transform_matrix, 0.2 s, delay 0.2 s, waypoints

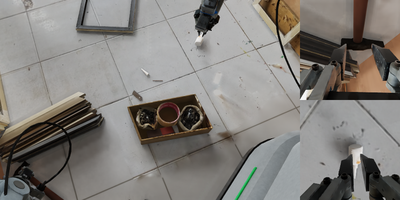R 432 -458 85, 0 0 -100, 96 29 0, 12. L 582 364 59, 44 3 -90, -8 100 0, 36. Camera 219 147 864, 23 -30 -93, -78 -62 0
right matrix: -0.286 0.958 -0.002 0.432 0.958 0.286 0.003 -0.458 0.003 -0.001 -1.000 0.085; gripper: 0.012
left matrix: -0.893 -0.081 0.442 0.582 -0.074 0.997 0.032 0.364 -0.444 -0.004 -0.896 0.059; gripper: 0.036

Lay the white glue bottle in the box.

right matrix: -0.276 0.961 -0.002 0.438 0.961 0.276 -0.001 -0.476 0.000 -0.002 -1.000 0.075; gripper: 0.013
left matrix: -0.893 -0.080 0.442 0.582 -0.074 0.997 0.032 0.364 -0.443 -0.004 -0.896 0.060
